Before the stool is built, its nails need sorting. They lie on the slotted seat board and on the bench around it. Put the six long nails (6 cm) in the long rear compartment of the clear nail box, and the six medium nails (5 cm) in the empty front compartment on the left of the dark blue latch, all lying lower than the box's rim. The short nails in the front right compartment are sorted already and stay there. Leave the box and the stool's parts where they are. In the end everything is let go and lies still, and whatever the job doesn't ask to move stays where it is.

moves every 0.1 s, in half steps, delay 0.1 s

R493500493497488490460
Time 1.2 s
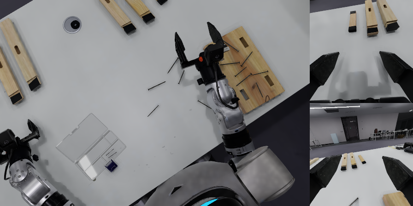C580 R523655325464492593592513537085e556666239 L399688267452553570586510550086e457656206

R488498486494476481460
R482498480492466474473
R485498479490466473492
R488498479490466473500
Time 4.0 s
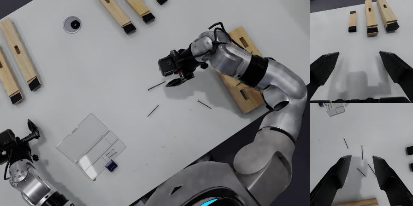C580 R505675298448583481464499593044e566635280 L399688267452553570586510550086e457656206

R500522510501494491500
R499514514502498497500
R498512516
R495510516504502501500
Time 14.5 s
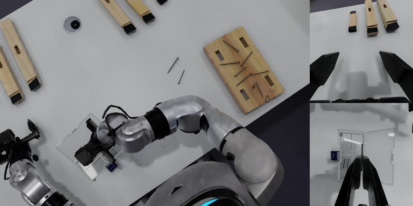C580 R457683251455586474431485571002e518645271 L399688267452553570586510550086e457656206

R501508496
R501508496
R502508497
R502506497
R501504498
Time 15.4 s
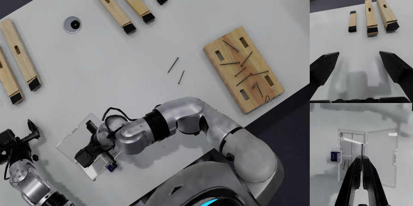C580 R457684250455586475431485571002e518646270 L399688267452553570586510550086e457656206

R500530500
R499534502
R497526500
R498514499
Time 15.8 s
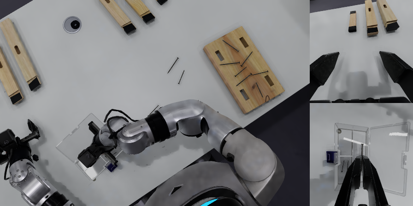C580 R457690250455586475431485571002e519648269 L399688267452553570586510550086e457656206

R500504500500500500514
R500500500500500500507
R504472501
R509446504
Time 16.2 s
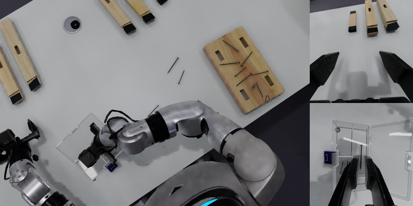C580 R457690250455586475431484570008e520648269 L399688267452553570586510550086e457656206

R526442519497498498500
R541456532494498495500
R551474542492498494519
R554478542491498496519
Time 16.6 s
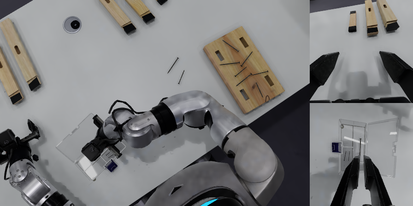C580 R462683255457587475430486570011e523645274 L399688267452553570586510550086e457656206

R555484540490496497510
R555486537490496497500
R556488536491494499500
R556488536491494499500
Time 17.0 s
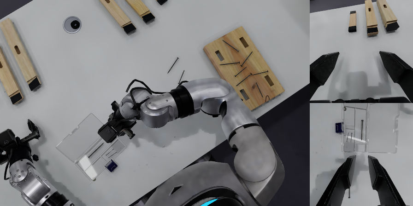C580 R473682264460587472430491571025e533643280 L399688267452553570586510550086e457656206

R557490537492496497500
R557490534492496497500
R559492535491496499500
R560494536491496499500
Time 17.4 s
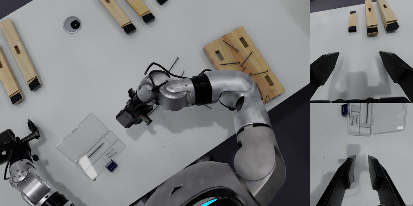C580 R484682272464588468429496570025e544641283 L399688267452553570586510550086e457656206

R536492521494496501500
R530500520496498502500
R531506518496500499500
R537508524
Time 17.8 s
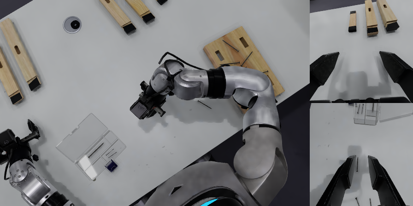C580 R492683276466587465427499568025e551639283 L399688267452553570586510550086e457656206

R520502517
R513506512497500500500
R512510511
R513514512
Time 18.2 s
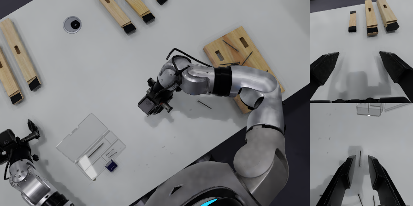C580 R496685278467587463427501568025e555639282 L399688267452553570586510550086e457656206

R512512511
R511510513
R512510511
R512512511498502499500
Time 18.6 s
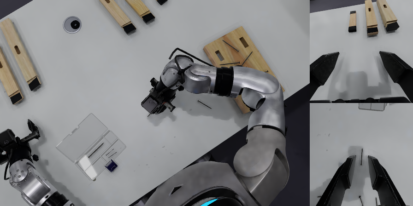C580 R498687278467587462426502568025e556640282 L399688267452553570586510550086e457656206

R510510510
R506506509
R504502505
R504500505
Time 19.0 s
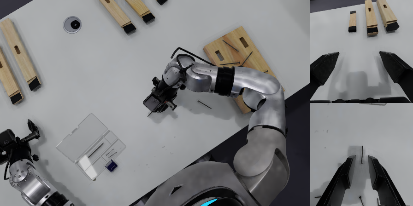C580 R499689279467586462427502568025e557640281 L399688267452553570586510550086e457656206

R502498504
R502498504
R502498504
R502498504
hold
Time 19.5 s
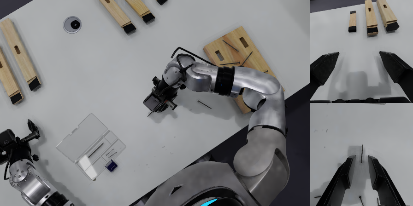C580 R499689280467587462427502568025e557640281 L399688267452553570586510550086e457656206

hold
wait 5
R497506493513502489494
R493512485524502478494
R495522486521500481491
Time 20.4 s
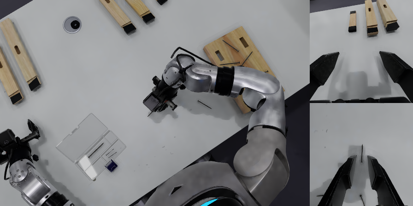C580 R499689279470589465428503569021e556640282 L399688267452553570586510550086e457656206

R502528494511500488494
R504526501
R503522500
R501520498
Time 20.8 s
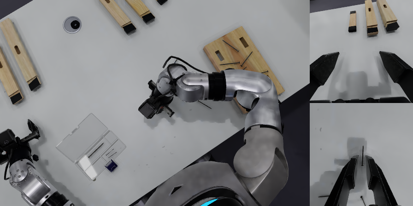C580 R498692278476592471428503569014e553641282 L399688267452553570586510550086e457656206

R501522498
R501516498502498501495
R501510498502498501495
R501508498501500498493
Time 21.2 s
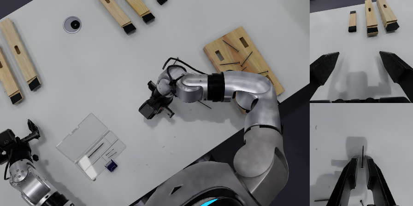C580 R498694278475592471427502569011e553642282 L399688267452553570586510550086e457656206

R503510500501502498494
R503510500501502498495
R503508500
R503510500
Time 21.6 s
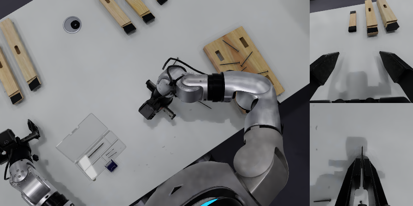C580 R498694278475592471427502568001e552642282 L399688267452553570586510550086e457656206

R503508500
R503508500501500498504
R488468496
R473428493
R475436490
R487468491
R499494494
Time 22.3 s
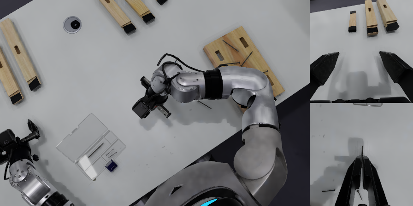C580 R495686278475593473428501569001e550639284 L399688267452553570586510550086e457656206

R498494496
R498496496
R498496496
R498496499
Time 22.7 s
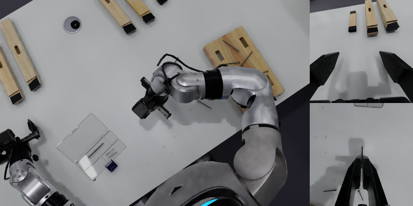C580 R495686278475593472428502569001e550639284 L399688267452553570586510550086e457656206

hold
hold
hold
R479484485499500504500
R461470472500502507500
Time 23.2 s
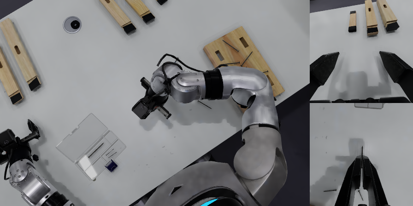C580 R494685277475593472428502569001e549639284 L399688267452553570586510550086e457656206

R446470458497502510500
R443482456497504510500
R441492452496504512500
R441496452499504512500
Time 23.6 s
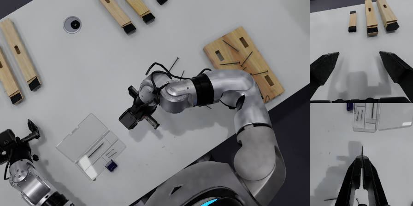C580 R485681269469590469428499569001e542640283 L399688267452553570586510550086e457656206

R442498450499504512500
R444502452501504513500
R446506451501504513500
R448506450502506511500
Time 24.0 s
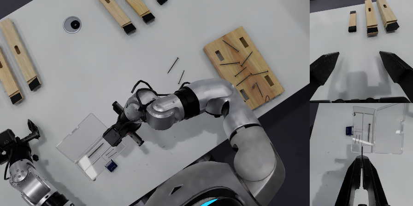C580 R474679259461586467429494570001e533644279 L399688267452553570586510550086e457656206

R450510446500506510500
R452512448500506510500
R453514446500504510500
R457516447500504510500
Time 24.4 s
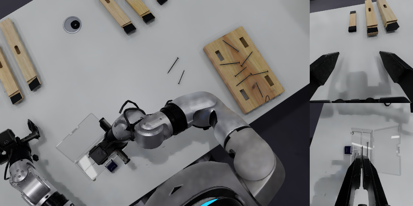C580 R464680248453582467431490572001e525648273 L399688267452553570586510550086e457656206

R473514466503502507500
R478518472504502505500
R480522470503500507500
R480524463501500506500
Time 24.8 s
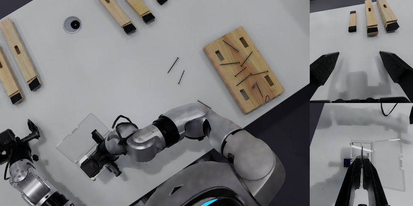C580 R459682242449580467433487573001e521651267 L399688267452553570586510550086e457656206

R483518473
R490520483
R499524492
R502524494
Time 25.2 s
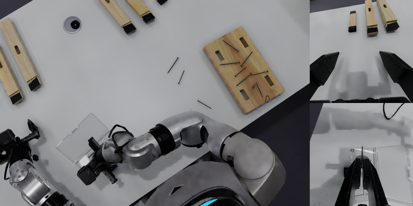C580 R456685238447579468434486574001e520653263 L399688267452553570586510550086e457656206

R504520495
R504520498
R505520496
R504520495
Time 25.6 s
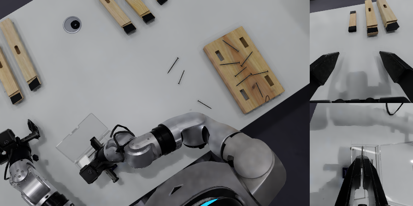C580 R456688239447579468434486574001e521654263 L399688267452553570586510550086e457656206

R502514494
R502508494
R503504492
R501504491
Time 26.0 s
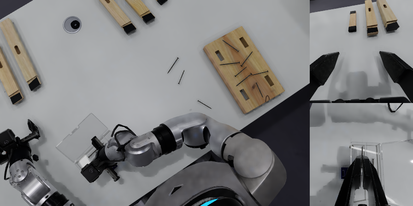C580 R457689239447579468434486574001e522654263 L399688267452553570586510550086e457656206

R501504491
R501504491
R500502493
R501500496
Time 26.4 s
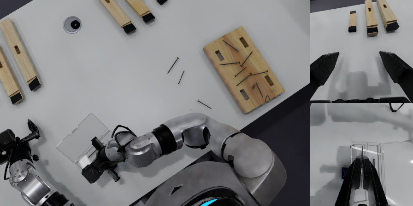C580 R457690239448579468433485573001e522654263 L399688267452553570586510550086e457656206

hold
hold
hold
hold
R498498499499500502514
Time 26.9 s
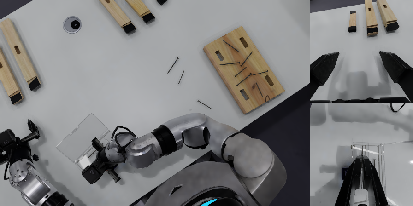C580 R457690238448579468433485573001e522655263 L399688267452553570586510550086e457656206

R500498500499500502507
R506472502
R510446507
R518448533502498497500
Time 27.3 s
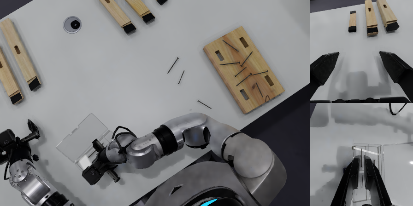C580 R457687238447578468433484572006e522654264 L399688267452553570586510550086e457656206

R526464553502496494500
R531480567501494491520
R530484564501490491520
R530486564500490493510
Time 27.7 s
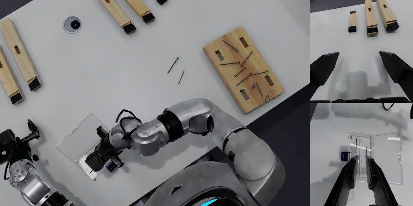C580 R462682248451582469430485570020e525649271 L399688267452553570586510550086e457656206

R532488565500490493500
R533488566503490492500
R533488566503490492500
R536488566503492492500
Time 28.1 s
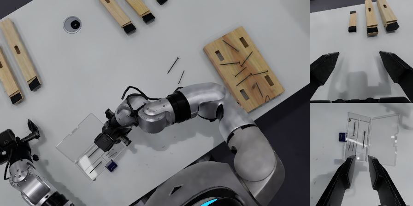C580 R469681259458585468425487565025e531644278 L399688267452553570586510550086e457656206

R537488564502492494500
R541488567505492494500
R541490567505490494500
R543490566505492494500
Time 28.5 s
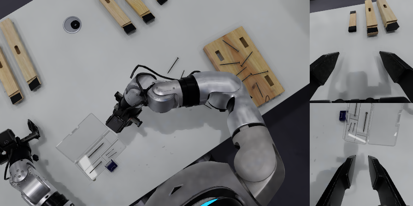C580 R476681271465588468421490560025e537640283 L399688267452553570586510550086e457656206

R545488565504492495500
R547488564504492495500
R549490562505492494500
R553492560505492494500
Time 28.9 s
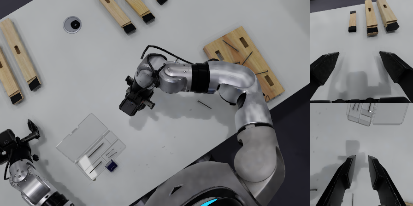C580 R485681281472591469416493554025e543636285 L399688267452553570586510550086e457656206

R555492560505494494500
R556492558505494494500
R559494558505494494500e527468507
R560494556505494494500e526468504
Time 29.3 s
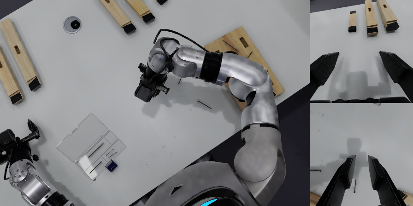C580 R496681290479593470413496549025e548633286 L399688267452553570586510550086e457656206

R564496551503494492500
R562500547504494495500
R567498551505494494500
R546498536
